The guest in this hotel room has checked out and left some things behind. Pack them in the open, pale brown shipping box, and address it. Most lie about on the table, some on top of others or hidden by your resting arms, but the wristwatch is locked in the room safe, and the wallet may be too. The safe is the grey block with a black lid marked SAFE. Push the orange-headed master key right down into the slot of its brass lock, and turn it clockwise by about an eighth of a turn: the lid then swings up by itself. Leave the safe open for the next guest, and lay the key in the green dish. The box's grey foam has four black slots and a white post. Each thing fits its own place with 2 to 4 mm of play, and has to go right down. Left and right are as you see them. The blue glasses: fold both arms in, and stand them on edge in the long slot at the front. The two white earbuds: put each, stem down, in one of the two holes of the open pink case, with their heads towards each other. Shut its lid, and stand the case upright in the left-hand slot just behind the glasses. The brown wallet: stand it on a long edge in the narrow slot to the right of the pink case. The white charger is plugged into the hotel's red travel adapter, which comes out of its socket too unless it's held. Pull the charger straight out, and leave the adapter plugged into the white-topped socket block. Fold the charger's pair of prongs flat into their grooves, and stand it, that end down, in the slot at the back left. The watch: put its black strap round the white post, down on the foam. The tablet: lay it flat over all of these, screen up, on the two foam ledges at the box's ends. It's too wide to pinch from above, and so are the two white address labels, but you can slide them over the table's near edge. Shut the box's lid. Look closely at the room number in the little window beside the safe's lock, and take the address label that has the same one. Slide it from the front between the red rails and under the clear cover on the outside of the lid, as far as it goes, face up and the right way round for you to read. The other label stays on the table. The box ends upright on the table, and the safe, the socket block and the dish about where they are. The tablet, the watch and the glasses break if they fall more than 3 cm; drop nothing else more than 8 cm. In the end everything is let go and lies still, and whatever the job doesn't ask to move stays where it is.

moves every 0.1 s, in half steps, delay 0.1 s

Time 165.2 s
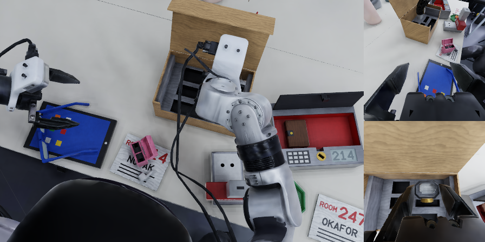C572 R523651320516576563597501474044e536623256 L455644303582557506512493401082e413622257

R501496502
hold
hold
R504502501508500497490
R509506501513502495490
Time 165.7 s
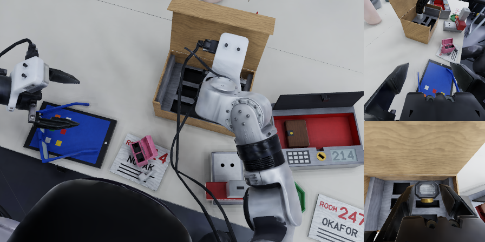C572 R523650321517575565596501474044e536623256 L455644303582557506512493401082e413622257

R508510499511500496490
R508508499
R504510499
R503514497
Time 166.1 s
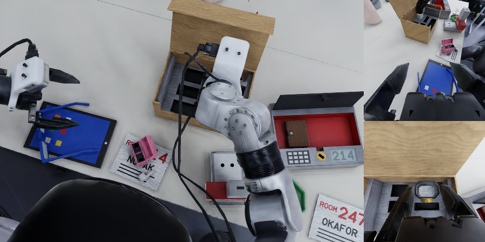C572 R524651321518571569597501474044e536625255 L455644303582557506512493401082e413622257

R505518496
R503518497
R503522497
R505526496
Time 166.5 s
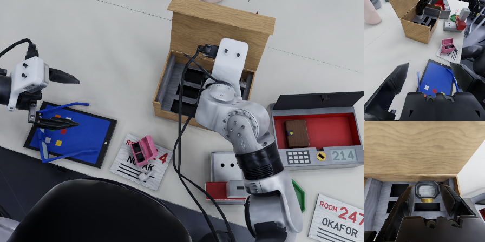C572 R523652321518570569597501474044e536626254 L455644303582557506512493401082e413622257

R505526496
R504532494
R504538492494502500490
R503542490492502501490
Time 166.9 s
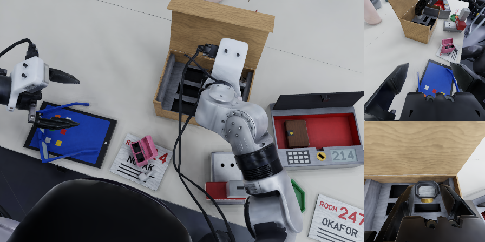C572 R524652322518568571597501474044e536626254 L455644303582557506512493401082e413622257

R502540487490500501490
R501540485489500500490
R500538483489500500490
R502538482489500500490
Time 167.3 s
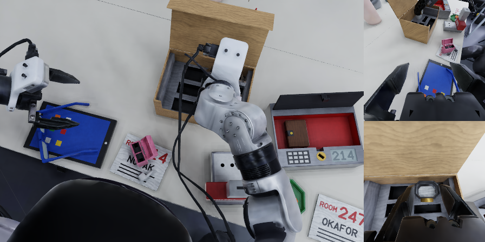C572 R524652323519567572596502473044e536626254 L455644303582557506512493401082e413622257

R502536482487498500490
R502536482487498500490
R500538483487498500490
R500536483489498500490
R500524489494500500490
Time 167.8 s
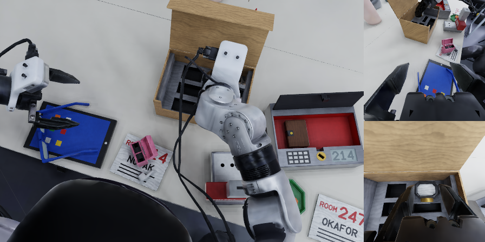C572 R524656322519569569596501473044e536626254 L455644303582557506512493401082e413622257

R499512492
R499508496
R499506496
R501506497
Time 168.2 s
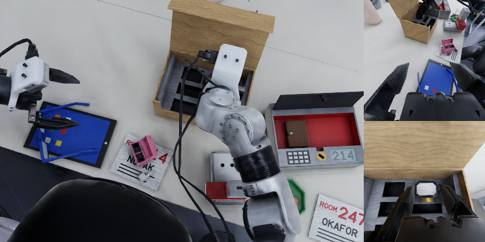C572 R524656321519570569596501473044e536627253 L455644303582557506512493401082e413622257

R501504497
R499504498
R499504498
R501504497
R501504497
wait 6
R499502498
hold
R501500497498500501514
R499500498498500501507
R499500498498500501505
R501494504
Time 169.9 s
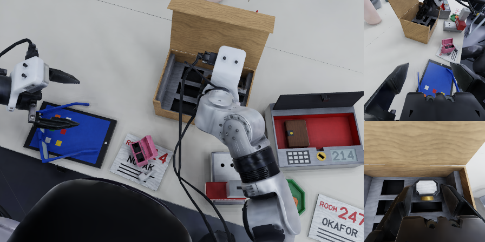C572 R524657321519571568597500474051e536627253 L455644303582557506512493401082e413622257

R501494504
R501494504
R501494504
R501494504
R501494504
R501494504
R501496502
R501496502
R501496502
R501496502
R501496502
R501496502
R501496502
R501496502
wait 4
R500472500 L506500492508512504500
R500444500 L512500485517526507500
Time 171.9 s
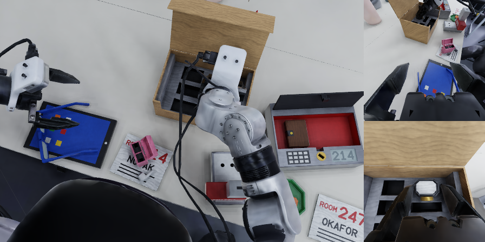C572 R524657321519571568596500473051e536627253 L455644303582557506512494401082e413621257

R505436490500494500500 L516500480523536511495
R508446480501488502500 L518500479525538512495e493474509
R520460459503480501500 L518502479524536513494e488468508
R527468444503472503500 L518500479520534510500
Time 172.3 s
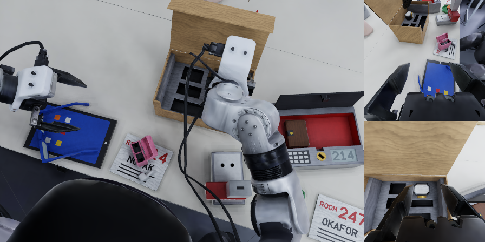C572 R527646318516570570597500477051e541624252 L457644300577564498490509401077e413620258

R521478446503472503500 L517502483514524504500
R520476447505468502500 L514500487517524505500
R522480442504466505500 L512502485518526509500e495472510
R523484445503470503500 L511500488516524509500e493466511
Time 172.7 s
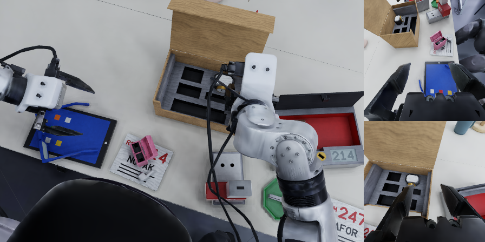C572 R533643309507569572600500491051e549625245 L459645298575566493476516404075e412617259

R519484445504470505500 L514500485515524505494
R526484440504468505500 L517502483514524504494
R532486440503470503500 L512500487517524505500
R537486441504470501500 L511502488516524509495e500478511
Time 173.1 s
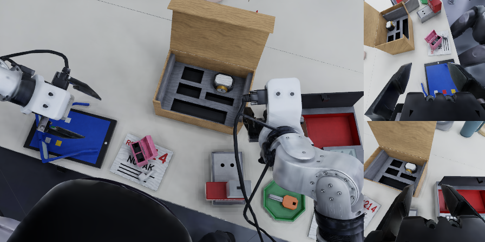C572 R539640297489567573599502513051e558621231 L462645295570571488460524412070e412613260

R540486437506470500500e537460405 L510502486518526509495e500472513
R545488440506472500500e531450400 L512502485515526507500
R540484444509470501500 L514504485515524505500
R539484446512468504500 L512504487517524507500
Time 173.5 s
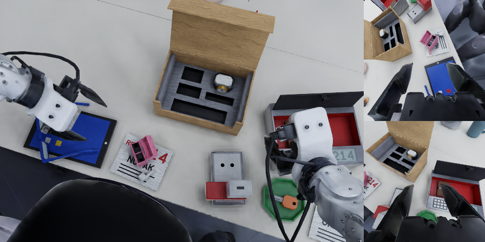C572 R545640286477567571596503528051e563616217 L463645293565575485448530420066e412610262

R545484448511472500500 L511504488515524507500
R548482449512472498500 L511504490517524507493e504482511
R553484446512472498500 L511506488516526509493e504480511
R553490446511474496500 L509508484516524509500
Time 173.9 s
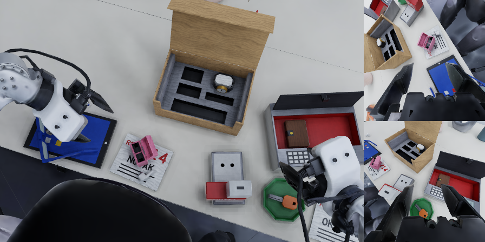C572 R551640275462563567589505546051e562610204 L465646291559579484435534432061e413609263

R540488469509484495500 L513508483518528509500
R524492490505494496500 L513510483520532510500
R516498497 L516508484523536511493
R514500497 L516512480523536511493
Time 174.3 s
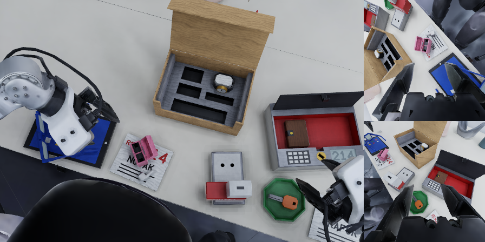C572 R556638271455561566583501555051e561609199 L467647288552584484423538449058e413608265

R511502496 L514512480523536511493
R511502496 L516514480523536511500e510496516
R509500497 L517514481524536513495e511494519
R508500497 L514516478522536514500
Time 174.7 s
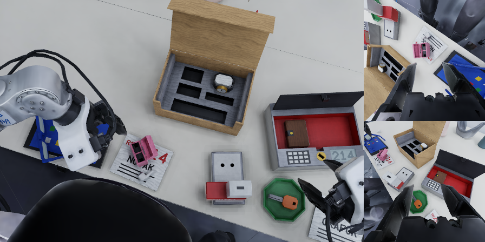C572 R557638271456561566584501555051e561609199 L470648286542589486411538473050e415609268

L514518478521536512494
L516518478521536512495
L517518481524536513494
L515518482524536513500e521502522
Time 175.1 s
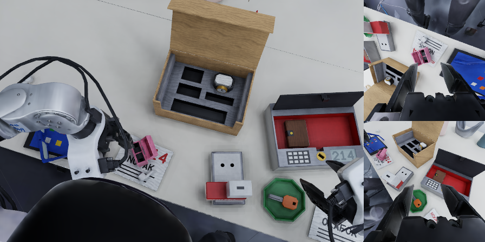C572 R557638270456561566584501554051e561609199 L473651282532594491406533502042e418610272

L515518482524534513495e521498522
L512520481524534513500
L516522478521536512495
L514520480524536513500
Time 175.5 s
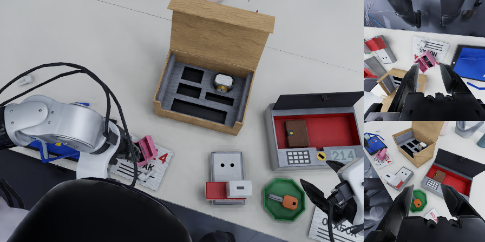C572 R557638270456561566584501554051e561609199 L476653279526597498406525524037e422611275

L515520482524536513495e533506527
L515520482524536513500e535500528
L514522480524536513495
L514524478519534512500
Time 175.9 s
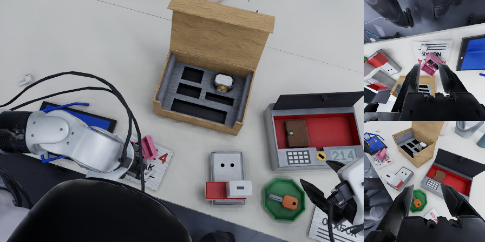C572 R557638270456561566584501554051e561609199 L479655277520598507413514547032e427613279

L509516488516522509500
L504514494511514507500e520490514
L502516495508510504500e513482514
L502520495505508502500
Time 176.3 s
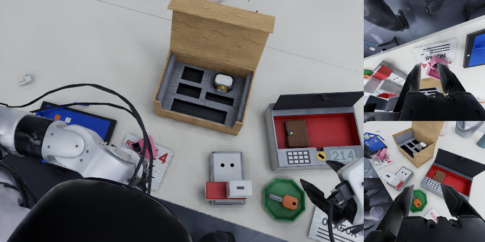C572 R557638270456561566584501554051e561609199 L481658275516598514420505559030e432615282

L502524493503508503500
L505520496505508502500
L504518494503508503500
L502512495e512492509
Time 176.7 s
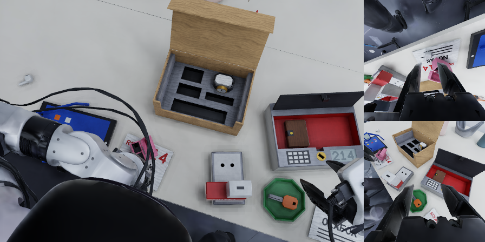C572 R557638270456561566584501554051e561609199 L481661274516598516422502563030e434614283

L501508497e507488508
L500504500
L499504496
hold
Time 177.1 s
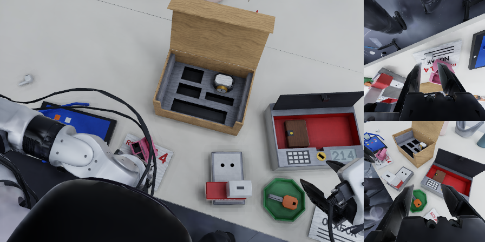C572 R557638270456561566584501554051e561609199 L481662274515598516423502564030e435613283

hold
hold
hold
L501500497500508500500
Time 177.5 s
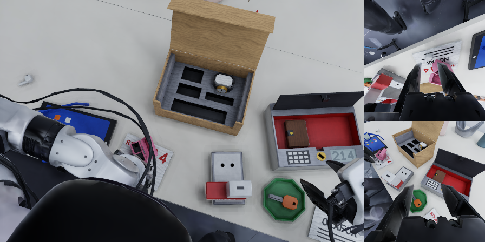C572 R557638270456561566584501554051e561609199 L481662274515598516423501564030e435613284

L501500496500518500500
L498500494500524500500
L494502496500524500500
L493506498500516500500
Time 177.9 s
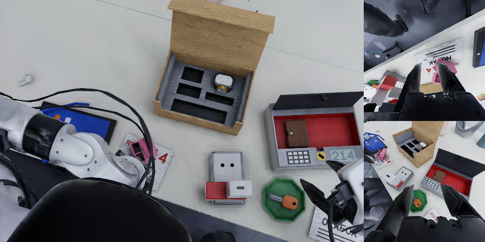C572 R557638270456561566584501554051e561609199 L481662273517598514430502571030e435612284

L496510499500508500500e499488503
L498514501e501492504
L497516503
L496520501
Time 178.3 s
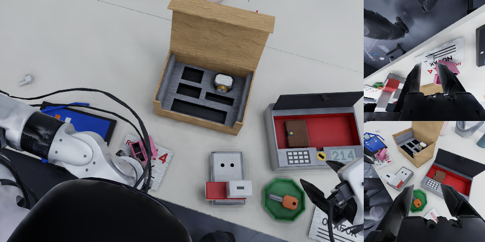C572 R557638270456561566584501554051e561609199 L481664273518597513434502575030e435611284

L498520501
L499516498
L499510498
L497508499
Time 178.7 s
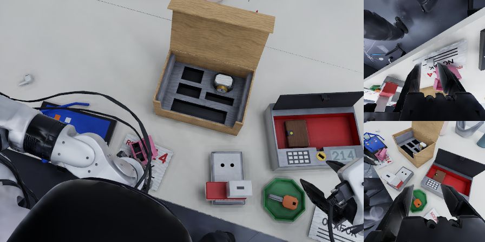C572 R557638270456561566584501554051e561609199 L481666274518597514434502575030e435612284

L497506499
L497506499
L497504499499498503471
L497504499499498503471
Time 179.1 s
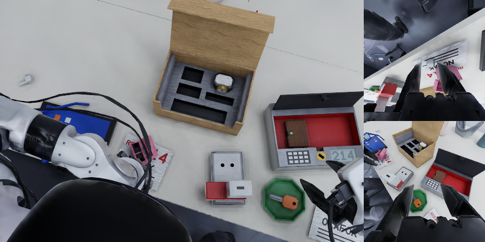C572 R557638270456561566584501554051e561609199 L481667274518597514434502575016e435612284

L497502499498498501484
L497502499498500501486
L497502499498500501486
L497502499499500503486
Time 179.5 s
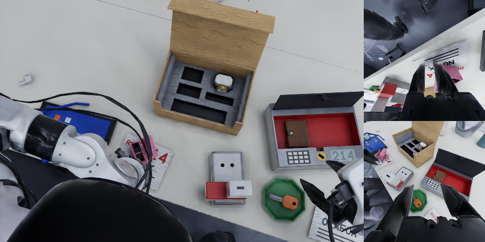C572 R557638270456561566584501554051e561609199 L481667274518597514434502575015e435612284

hold
hold
hold
hold
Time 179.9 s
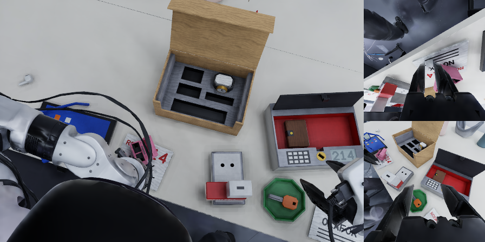C572 R557638270456561566584501554051e561609199 L481667274518597513433502574015e435612284

L497476499
L497452499
L502440499491490493490
L504446501483480487490
L505462502477470483490
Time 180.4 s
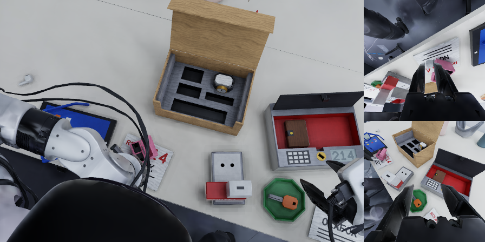C572 R557638270456561566584501554051e561609199 L480660274517598511430504572015e433608284

L508470504476468481490
L506478506476466481490
L506482506474466481490
L507484508474466481490
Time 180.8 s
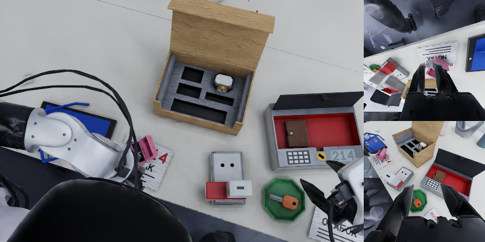C572 R557638270456561566584501554051e561609199 L480656274526597501419521555015e427603281

L507484508474466481490
L508484510476466481490
L508484510476466481490
L508486510476464481490
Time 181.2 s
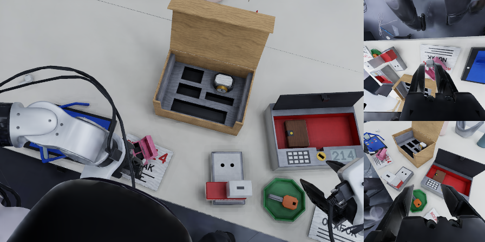C572 R557638270456561566584501554051e561609199 L480654275536593493413536533015e422600277

L508486510474464481490
L506484511474464481490
L506484513476464481490
L506484513476464481490
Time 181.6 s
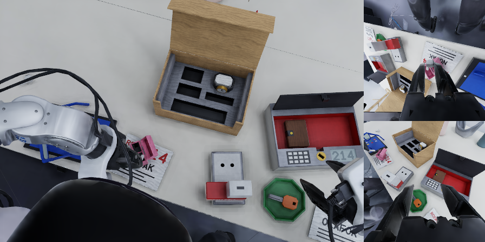C572 R557638270456561566584501554051e561609199 L480653276547588488412548506015e419598273

L506486513476466481490
L505486513474464481490
L504488511474464481490
L503488509474464481490
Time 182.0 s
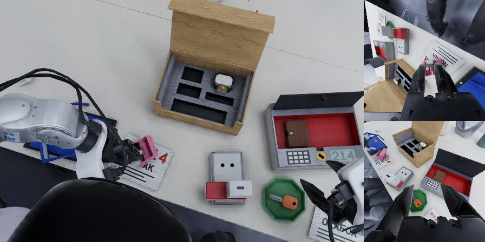C572 R557638270456561566584501554051e561609199 L480652277558580486419556480015e416597270

L504488511474466481490
L502488512474466481490
L502488512474464481490
L502488512475464483490
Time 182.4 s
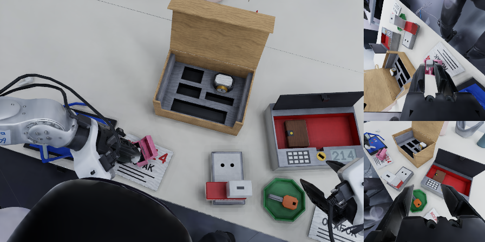C572 R557638270456561566584501554051e561609199 L481651278569571488432558456015e415595268

L502488512475464483490
L503488514475464483490
L500490513475464483490
L500490513474464481490
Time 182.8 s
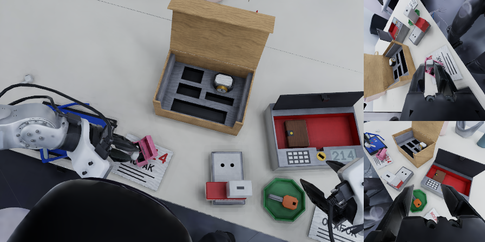C572 R557638270456561566584501554051e561609199 L481649279577563493449555434015e414594266

L500490513474464481490
L501490515474464481490
L501492515475464483490
L499494515475464483490
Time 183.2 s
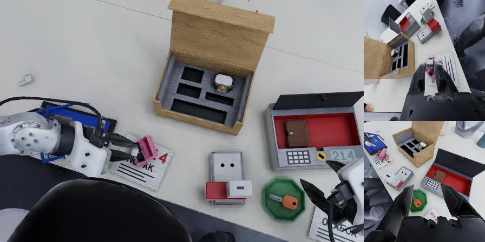C572 R557638270456561566584501554051e561609199 L481648281584554501470547417015e413594265

L498494513475464483490
L500494511475464483490
L500494513475464483490
L500494511475466483490
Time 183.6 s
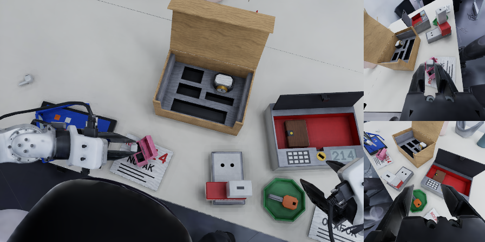C572 R557638270456561566584501554051e561609199 L481648282588547512494536407015e413595264

L500494511474466481490
L501496508473466482490
L501496510473464482490
L501496510473464482490
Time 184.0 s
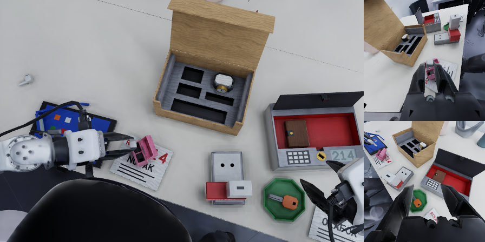C572 R557638270456561566584501554051e561609199 L481648284588541524516521404015e413596264

L501496508474466481490
L500502506480476486490
L501508502488486491490
L501512502494492496490
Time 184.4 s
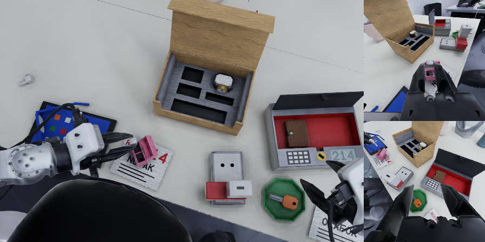C572 R557638270456561566584501554051e561609199 L481648286586537535536504407015e412599264

L500516500497492497490
L500516500497494497490e495522493
L500512500497496497490e495518493
L503500503
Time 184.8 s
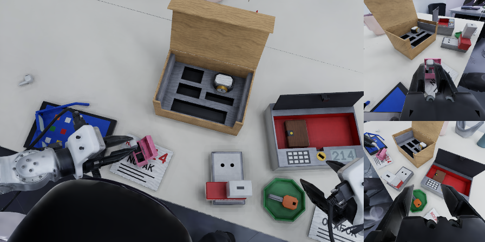C572 R557638270456561566584501554051e561609199 L481652286585537537540500408015e412602264

L506490506
L504494501
L504496499
L504496499
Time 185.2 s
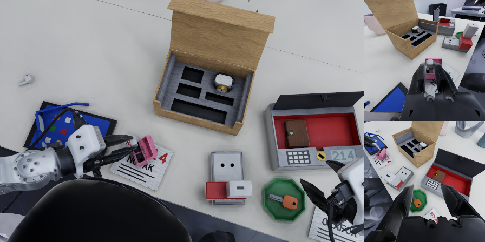C572 R557638270456561566584501554051e561609199 L481652286585537538541501409015e412603263

L504496499
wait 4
L497502499501500502490
L493504498499500504490
L495508498
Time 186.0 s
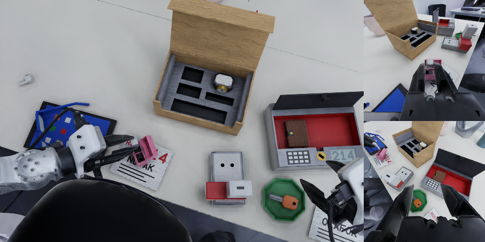C572 R557638270456561566584501554051e561609199 L481651286585536538540501408015e412603264

L495514498
L497516499
L496518499
L495514498
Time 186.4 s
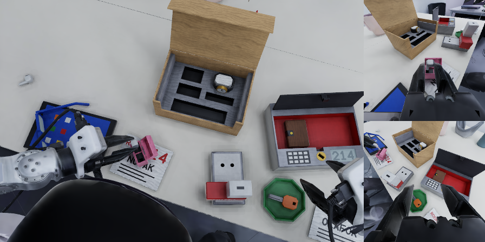C572 R557638270456561566584501554051e561609199 L481652286585537537540502408015e412603264

L497508497
L497504497
L497504497
L497504499
L497504497
hold
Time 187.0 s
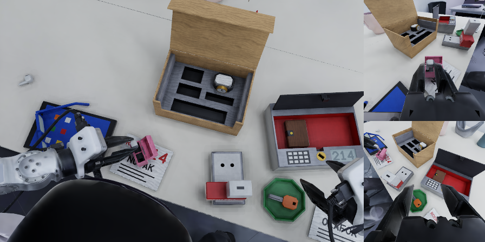C572 R557638270456561566584501554051e561609199 L481654286585538537540502408015e412604264

hold
hold
L501502502
L499504504
L499504504
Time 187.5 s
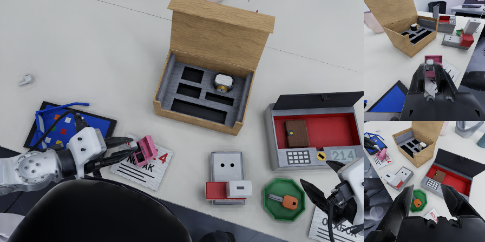C572 R557638270456561566584501554051e561609199 L481654286585538537540501408015e412604264

L501504504
L503506503
L503508503
L501506504
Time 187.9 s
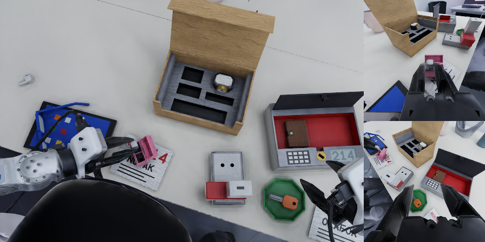C572 R557638270456561566584501554051e561609199 L481655286585538537540501408015e412605264

hold
hold
hold
hold
L501506502
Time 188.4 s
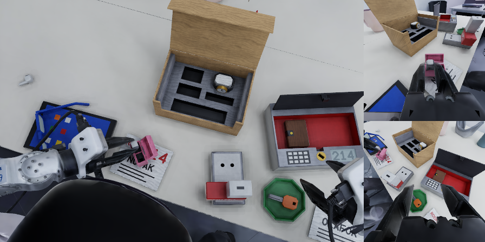C572 R557638270456561566584501554051e561609199 L481656286585538537540501408015e412606264

L501512502
L500514500
L500510500
L499504498
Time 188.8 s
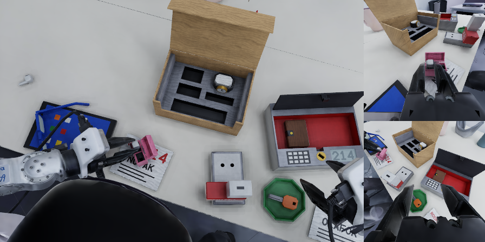C572 R557638270456561566584501554051e561609199 L481658287585538538540501408015e413607264

L499502498500500500514
L499500498500500500505
hold
hold
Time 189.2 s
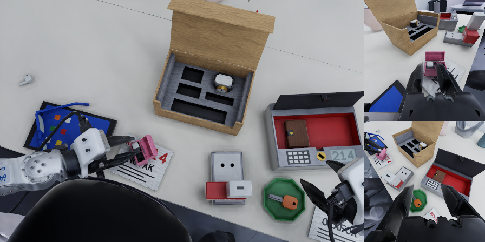C572 R557638270456561566584501554051e561609199 L481658287585538537540502408020e413608264

hold
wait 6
L500478500
L497456499
L484462510496500508500
